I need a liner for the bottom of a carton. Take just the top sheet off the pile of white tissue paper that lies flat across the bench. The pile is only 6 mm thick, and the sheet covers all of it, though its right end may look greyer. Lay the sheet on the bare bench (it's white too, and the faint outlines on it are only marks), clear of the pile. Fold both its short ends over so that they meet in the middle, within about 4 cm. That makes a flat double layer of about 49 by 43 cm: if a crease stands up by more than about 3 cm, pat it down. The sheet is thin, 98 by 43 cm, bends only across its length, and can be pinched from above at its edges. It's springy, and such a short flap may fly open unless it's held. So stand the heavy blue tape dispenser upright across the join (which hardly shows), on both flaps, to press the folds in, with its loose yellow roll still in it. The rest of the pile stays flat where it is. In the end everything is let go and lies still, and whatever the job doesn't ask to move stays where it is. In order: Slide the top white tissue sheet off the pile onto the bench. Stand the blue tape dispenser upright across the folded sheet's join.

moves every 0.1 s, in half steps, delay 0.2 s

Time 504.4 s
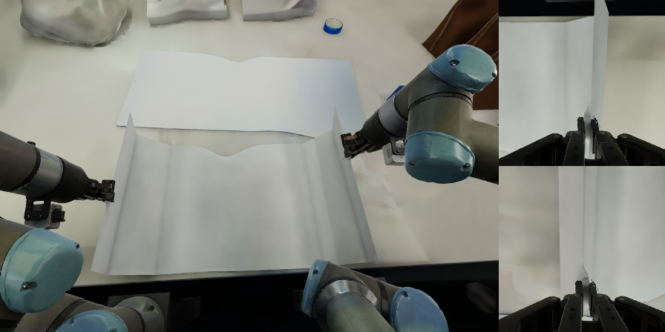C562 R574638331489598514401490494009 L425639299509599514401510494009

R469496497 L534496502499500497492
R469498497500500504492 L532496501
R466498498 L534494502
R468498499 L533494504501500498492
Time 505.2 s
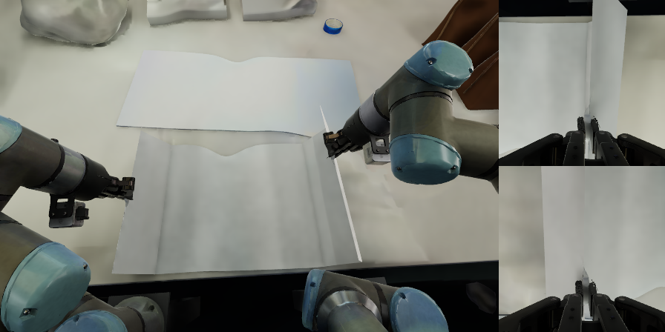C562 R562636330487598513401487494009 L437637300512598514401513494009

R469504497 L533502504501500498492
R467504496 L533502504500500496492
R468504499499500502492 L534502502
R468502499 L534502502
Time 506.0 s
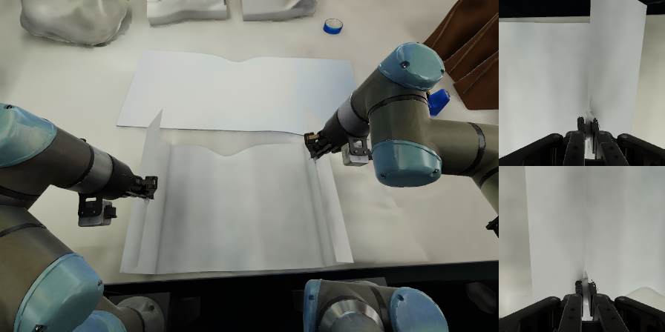C562 R550637329483598513402484494009 L449638301515598515402516494009

R469512497 L534510502
R469510497500500504492 L534508502
R467512496 L532508501501500498492
R469510497 L531508503
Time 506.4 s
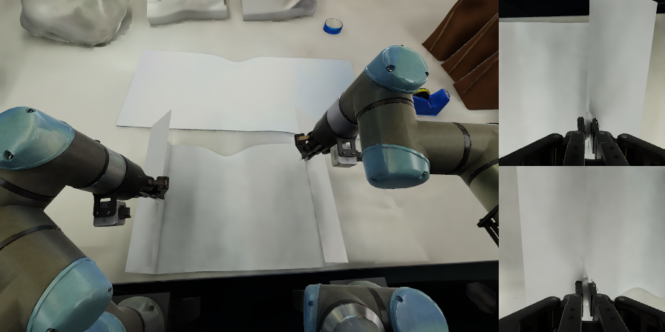C562 R544638329482597513402482494009 L455639301517598515402518494009

R469510497 L531508503500500496492
R471512498499500502492 L531510503
R471514498 L529512502
R471516498 L529514502
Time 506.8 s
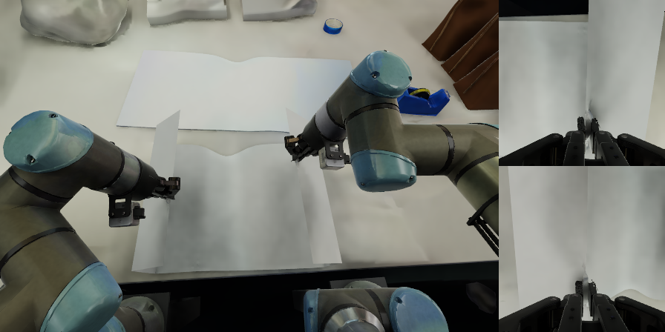C562 R539640329480597513402481494009 L461640301519597515402520494009

R472516497499500502492 L529514502501500498492
R472516497 L531516503
R472516497500500504492 L529514502499500497492
R469518497 L529514502
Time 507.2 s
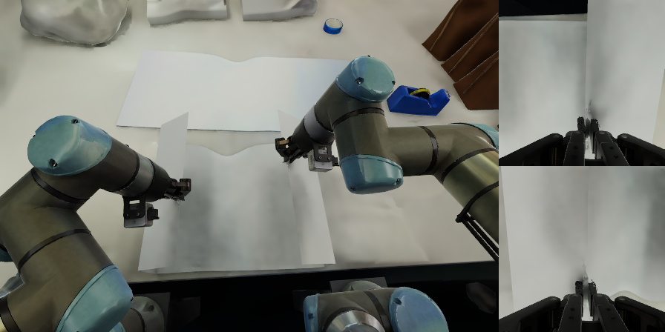C562 R533642328479597513402480494009 L466643302519597515402521494009

R471518498 L529514502499500497492
R472518497 L529516502
R474520496 L527518502
R474522496 L527520502
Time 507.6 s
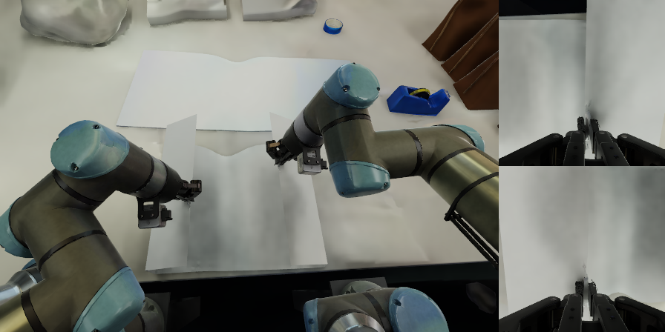C562 R528644328478597513403478494009 L472646302521597515403522494009

R473524498 L527520502
R475522499 L527520502
R476522497 L527520502
R476522497 L527520502
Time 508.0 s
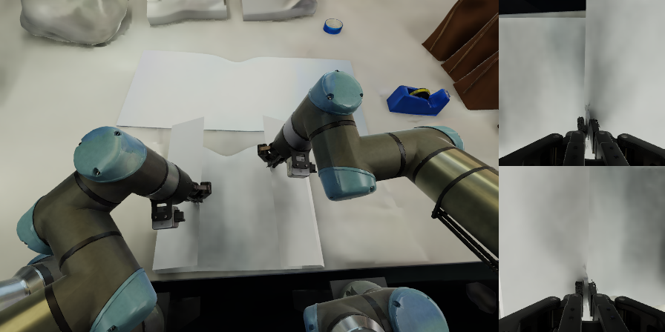C562 R523648328478597513403478494009 L477649302521597515403522494009

R474522496 L525520501
R476524497 L523522500
R478526498 L523524500
R480528497 L522524502
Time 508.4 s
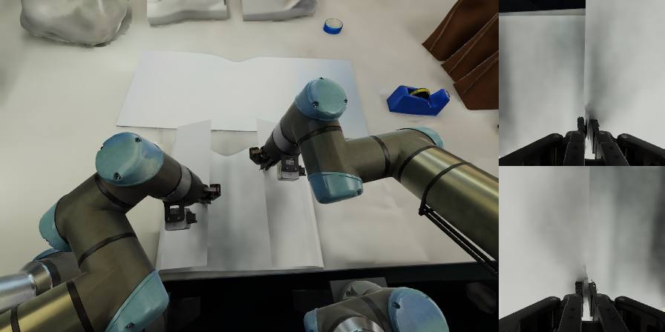C562 R518651327478597513403478494009 L481653303521597515403522494009

R479528496 L522524502
R479528496 L522526502
R479528496 L522526502
R480528497 L522526502
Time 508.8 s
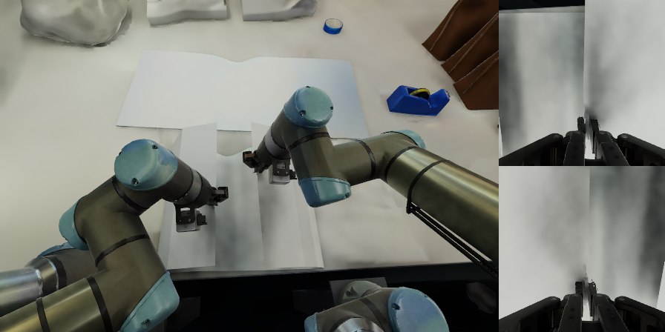C562 R514656327478597513403478494009 L486657303521597515403522494009

R480528497 L521524501
R482530498 L518526502
R483530497 L516526501
R486532496 L515528502
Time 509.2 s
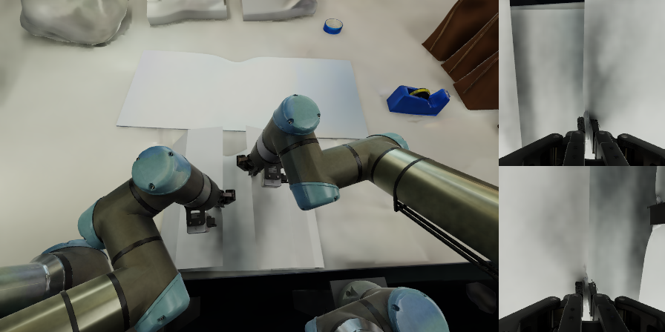C562 R510660327478597513403478494009 L489662303521597515403522494009

R486532496 L516530501
R487532499 L515530502
R485532498 L515530502
R486532496 L515530502
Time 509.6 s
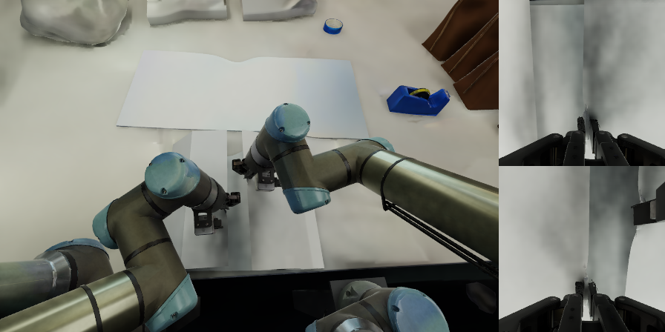C562 R507666327477597513403478494009 L492667303521597515403522494009

R486532496 L513528501
R492522498 L509518501
R495522497 L504518500
R497522498 L504520500
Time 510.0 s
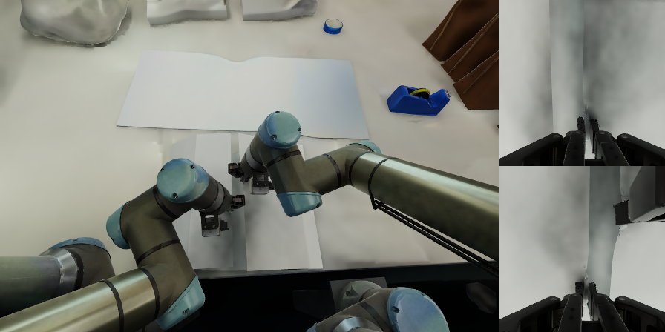C562 R505671327478597513403478494009 L495672303521597515403522494009

R495526497 L504524500
R497522498 L506520501
R498522496 L506518501
R497520498 L504516500
